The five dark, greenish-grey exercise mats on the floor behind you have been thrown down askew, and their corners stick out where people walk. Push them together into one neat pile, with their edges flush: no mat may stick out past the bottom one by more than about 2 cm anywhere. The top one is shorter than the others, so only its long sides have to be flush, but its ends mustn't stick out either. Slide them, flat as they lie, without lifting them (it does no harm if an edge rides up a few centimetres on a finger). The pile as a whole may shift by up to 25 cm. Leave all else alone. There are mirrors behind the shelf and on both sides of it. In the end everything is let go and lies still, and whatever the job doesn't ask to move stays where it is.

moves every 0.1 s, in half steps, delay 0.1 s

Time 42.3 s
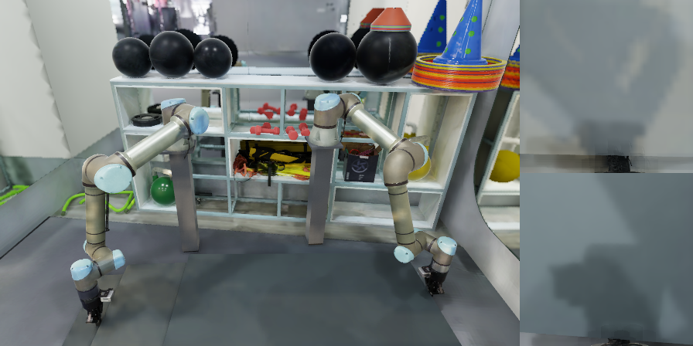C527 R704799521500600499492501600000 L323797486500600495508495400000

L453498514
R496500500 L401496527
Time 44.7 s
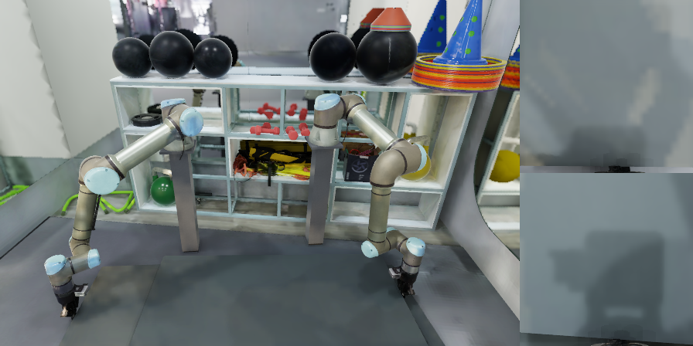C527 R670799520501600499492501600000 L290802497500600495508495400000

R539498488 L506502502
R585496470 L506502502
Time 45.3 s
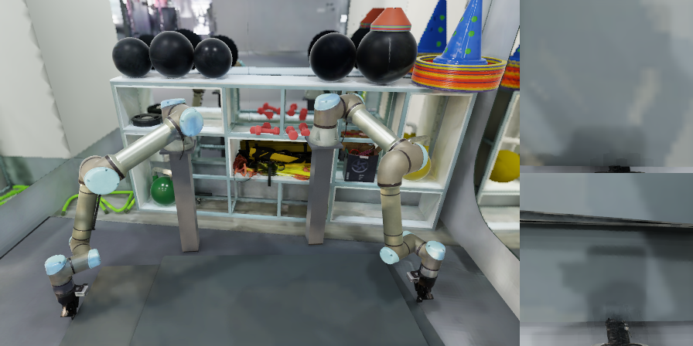C527 R689799512500600499492501600000 L290802497500600495508495400000

R512516489
R480516499
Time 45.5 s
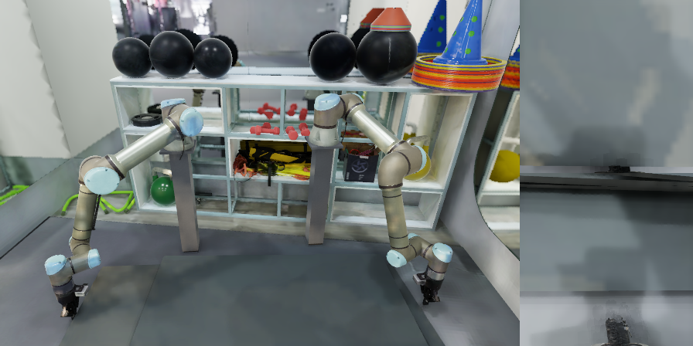C527 R693800510500600499492501600000 L290802497500600495508495400000

R472510497
R474506499
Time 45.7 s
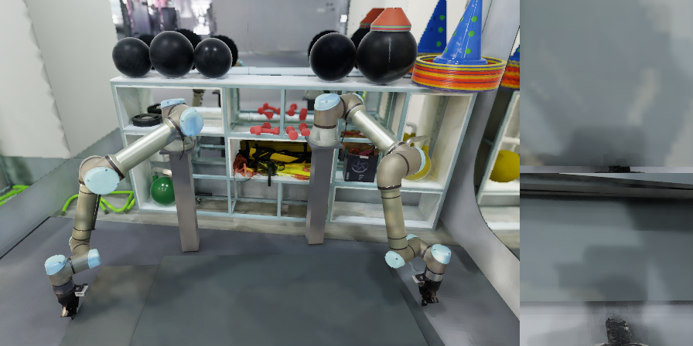C527 R691801509500600499492501600000 L290802497500600495508495400000

R480504501
R494498496
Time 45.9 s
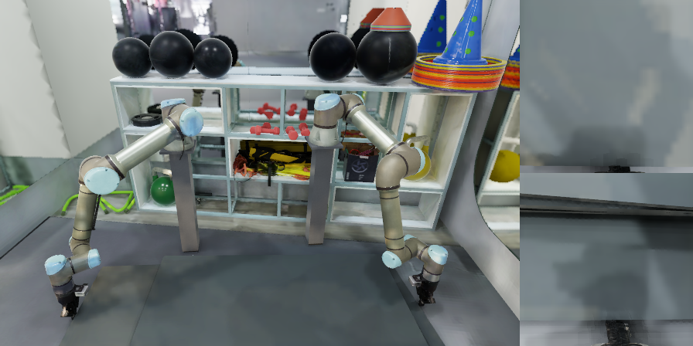C527 R689802510500600499492501600000 L290802497500600495508495400000

R498498496
R502498496
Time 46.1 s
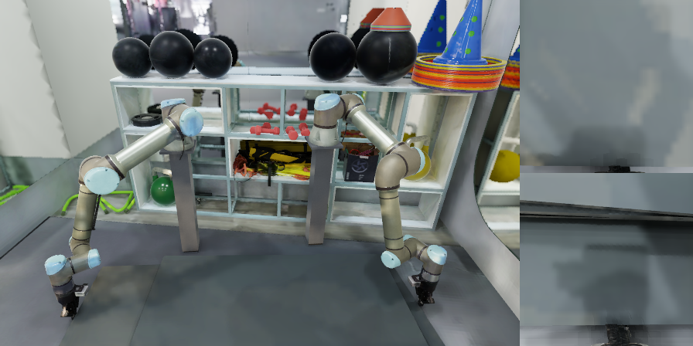C527 R688802510500600499492501600000 L290802497500600495508495400000

hold
hold
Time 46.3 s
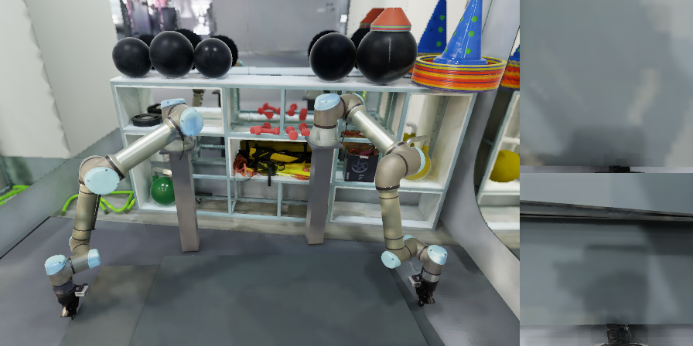C527 R688802509500600499492501600000 L290802497500600495508495400000

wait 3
L508500498
L510500496
L522500489
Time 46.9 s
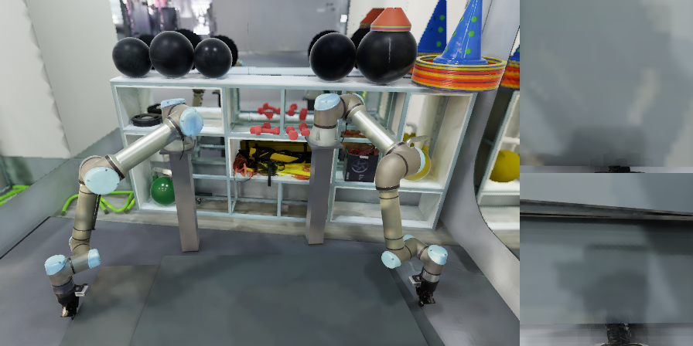C527 R688802509500600499492501600000 L290802497500600495508495400000

L531502483
L541502476
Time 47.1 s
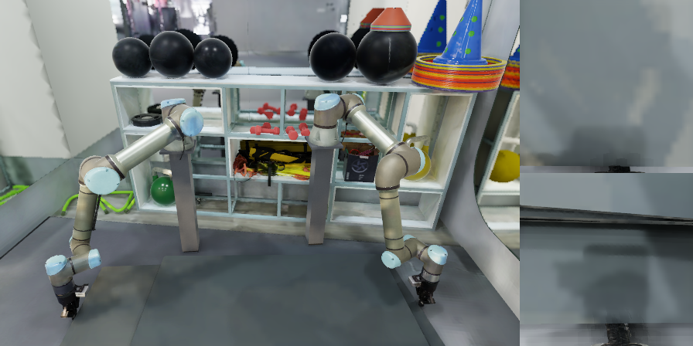C527 R688802509500600499492501600000 L291802496500600495508495400000

L543502476
L545502476
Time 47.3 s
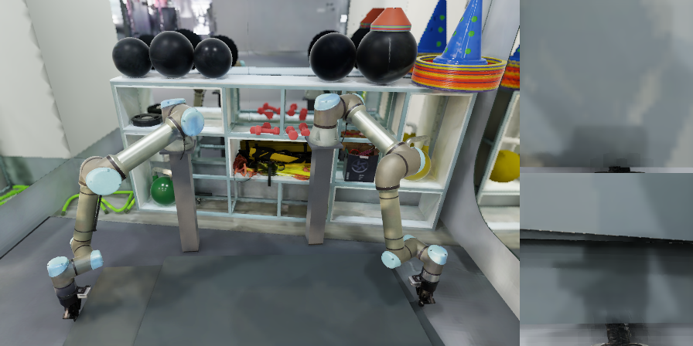C527 R688802509500600499492501600000 L295802494500600495508495400000

L545502474
L545502474
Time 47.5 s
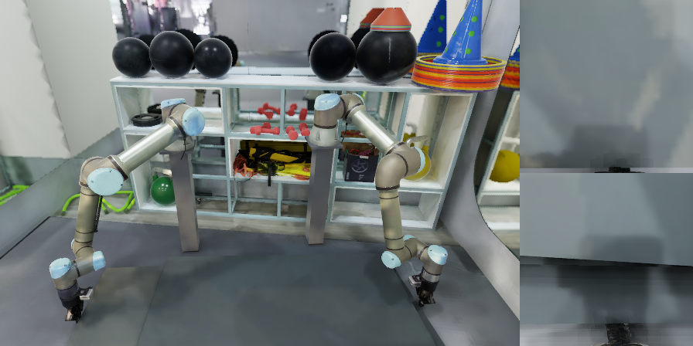C527 R688802509500600499492501600000 L298802491500600495508495400000

L545500474
L541500478
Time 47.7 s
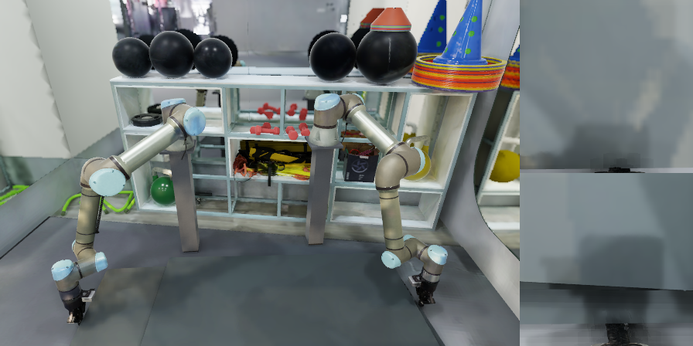C527 R688802509500600499492501600000 L302802489500600495508495400000

L539500478
L529502483
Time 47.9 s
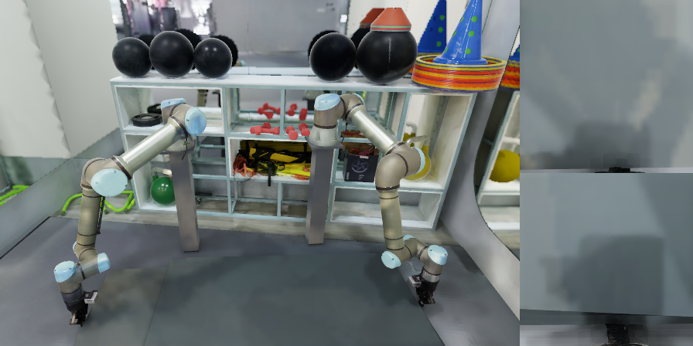C527 R688802509500600499492501600000 L305802487500600495508495400000

L525502485
R502498502 L512498493
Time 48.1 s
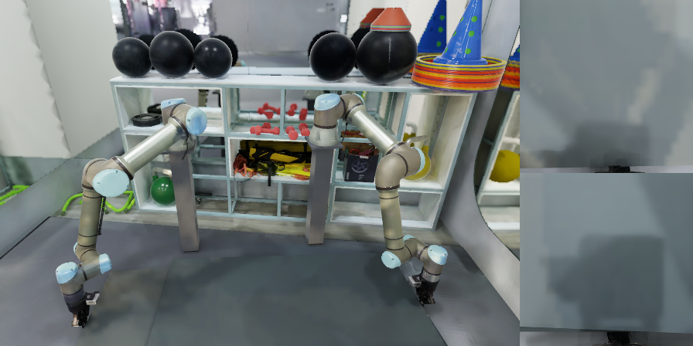C527 R688802509500600499492501600000 L307802486500600495508495400000

R506494504 L504496498
R515474511 L492474508
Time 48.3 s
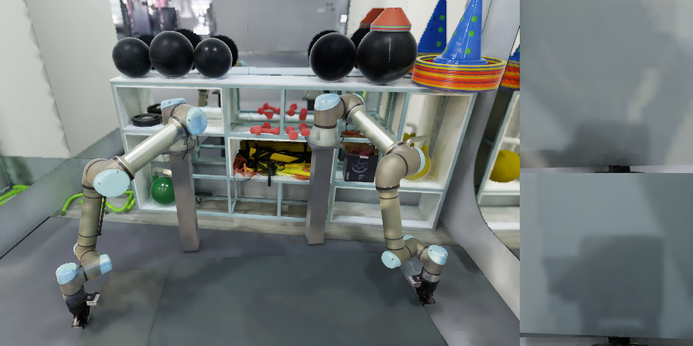C527 R688802509500600499492501600000 L308801485500600495508495400000

R523452515 L483452517
R517426527502498500500 L491422532500504500500
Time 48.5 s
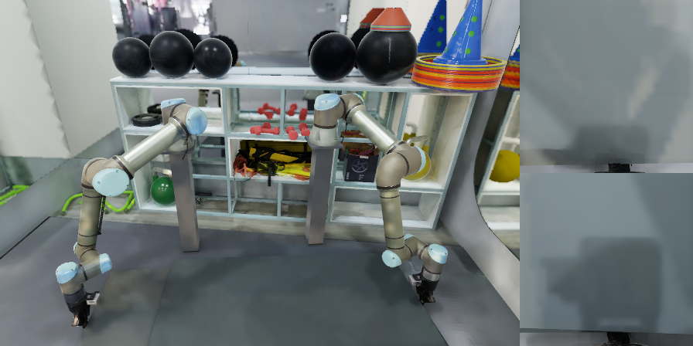C527 R690800511500600500492500600000 L308799486501600495508495400000

R510416538500494500500 L506410540498508502500
R493430556500480500500 L554426552496518504500
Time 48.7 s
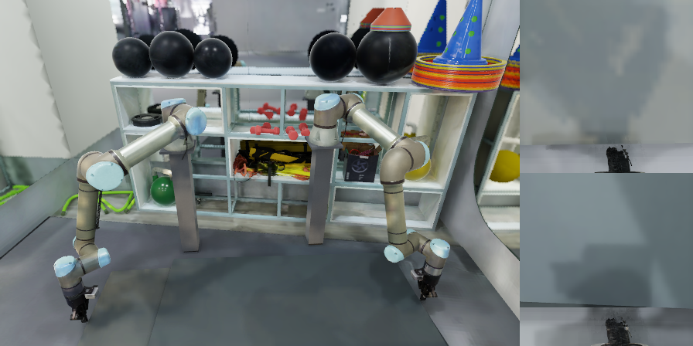C527 R691796513500600500492500600000 L307795488501600495508495400000

R483452569498468500500 L587450556494526506500
R470482581500456500500 L623478562492536506500
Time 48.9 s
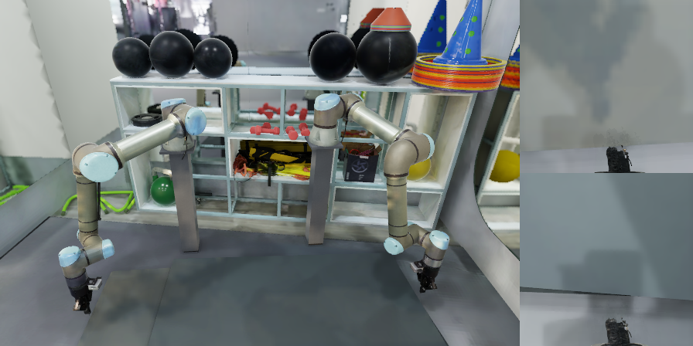C527 R690788519500600500485500599000 L313786494499600494501494400000

R470490585500454500500 L631486562492538506500
R468498588500450500500 L639492564492540506500
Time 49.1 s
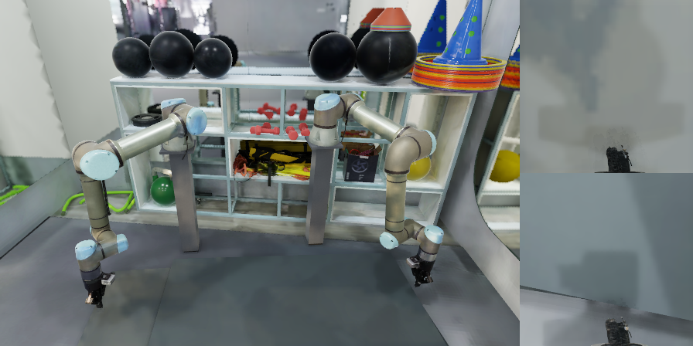C527 R688786525500600500476500597000 L321785498497600493493493401000

R468498588500450500500 L641496566492540506500
R466498588500448500500 L643498570492540506500
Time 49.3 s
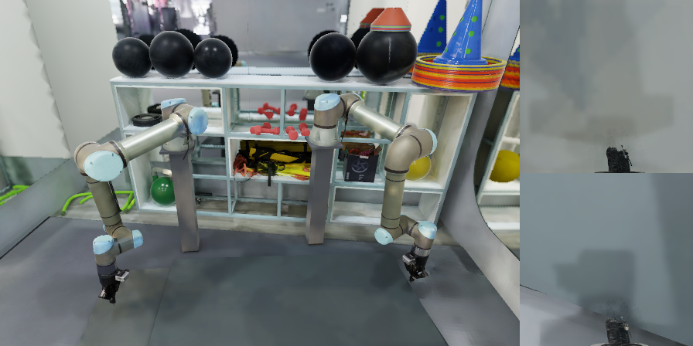C527 R684786535500600500458500591000 L336784505493599490478489403000

R466498588500448498500 L643498570492540508500
R466498590500448498500 L643496570492540508500
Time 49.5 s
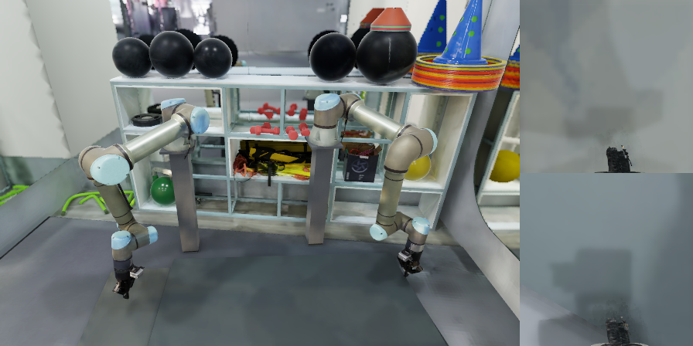C527 R681787543500600500444500583000 L349783511490599488466486407000

R466498588500450498500 L643496570492540506500
R462502594500450500500 L643496570492540506500
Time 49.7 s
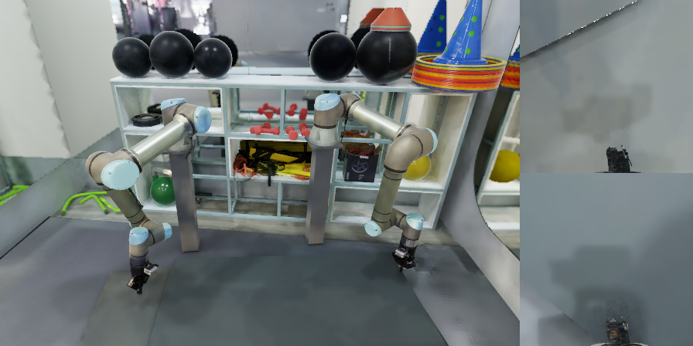C527 R679786549500600500434500575000 L359783515487598488458483411000

R464502594500450500500 L643496570492538506500
R464502594500448500500 L643496570492540508500
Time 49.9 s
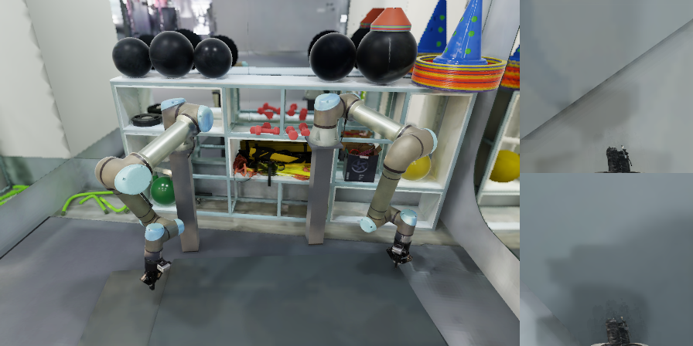C527 R675786557500600500423500564000 L372782521484598487448480417000

R464502592500448500500 L641496572492540506500
R462502592500450500500 L636496580492542506500
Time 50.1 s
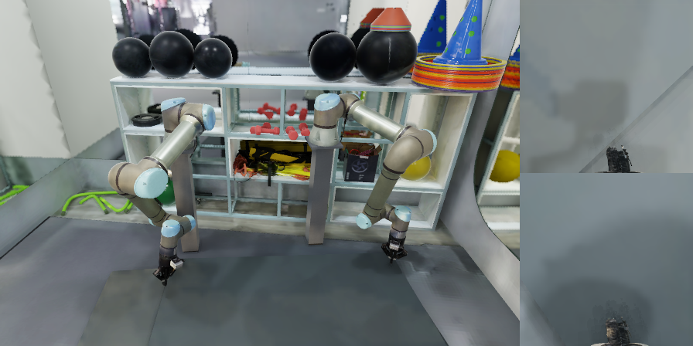C527 R672787565500600500414500551000 L385782527480597487439477425000

R462502594500450500500 L628496590492544506500
R464500594500450500500 L617498605492548508500
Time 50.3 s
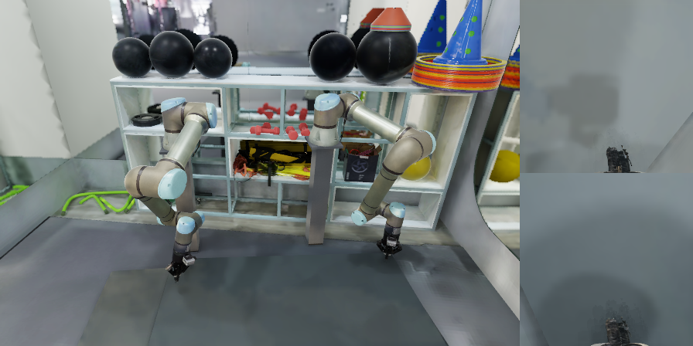C527 R668787576500600500406501533000 L400782536475596488428473436000

R464500594500448500500 L611500613490550508500
R468502586500454502500 L604502619490548510500
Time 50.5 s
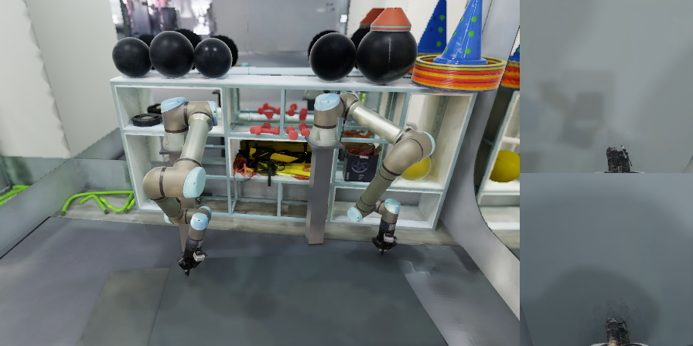C527 R665787584500600500402501517000 L411781545471595489420470449000

R470502577500458502500 L602500619490548508500
R478502551500472500500 L584506626492544508500
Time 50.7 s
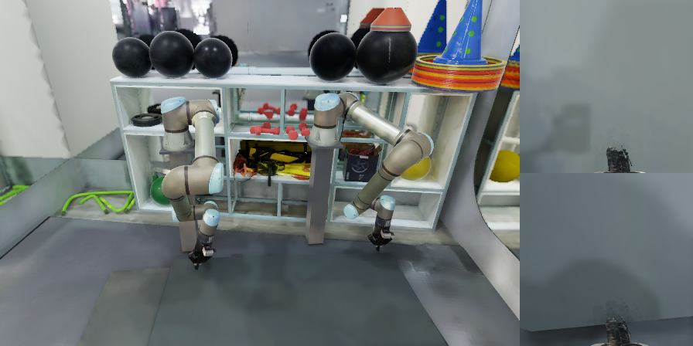C527 R662787592500600500400500503000 L420782556467594491414466462000

R485500531500482500500 L568510631490540506500
R494500510500494500500 L540518636492532506500
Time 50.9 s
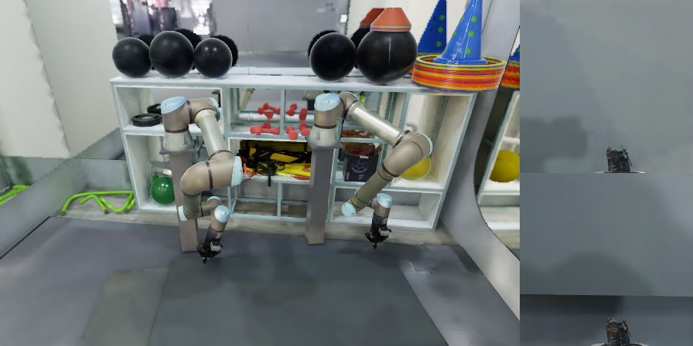C527 R660787596500600500400500494000 L428782567464593494410463476000

R498498506 L522522641494528506500
L509518608498520504500
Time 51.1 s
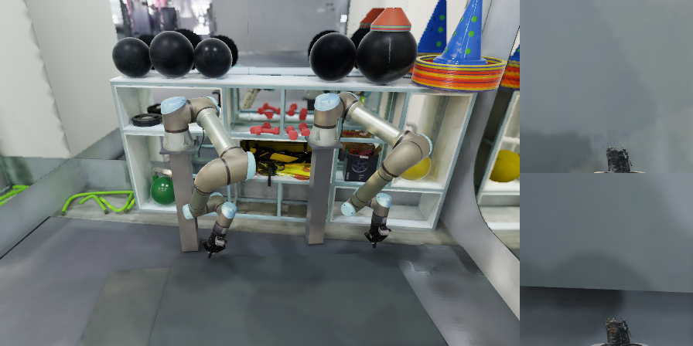C527 R660787597500600500400500492000 L431783576462592494409461484000

L505514576498512502500
L501506532
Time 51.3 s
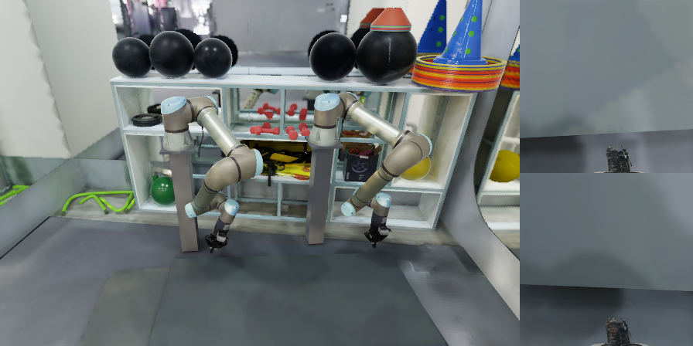C527 R660787597500600500400500492000 L433785589460592497409460492000

L499502516
hold
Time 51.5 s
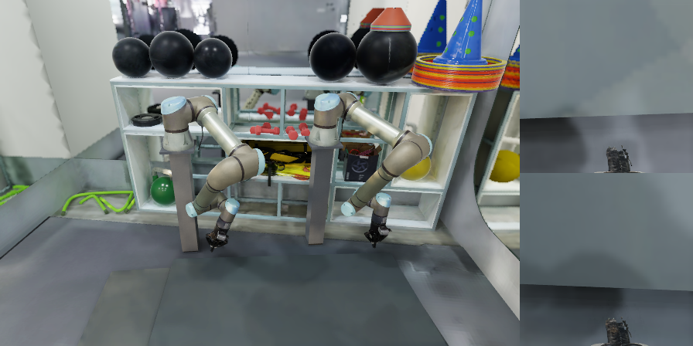C527 R659787597500600500400500492000 L433786592460592497409460493000

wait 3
R500510500 L500510502
R500522502 L498520504
R498546502 L496544506
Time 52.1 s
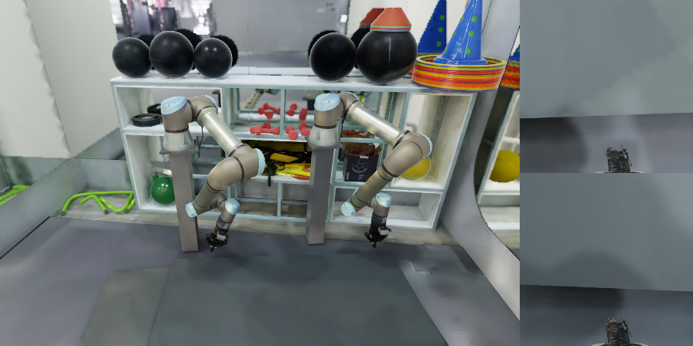C527 R660788597500600499400500492000 L433787592460592497409460493000

R494562504 L494560506
R496562492 L494560494
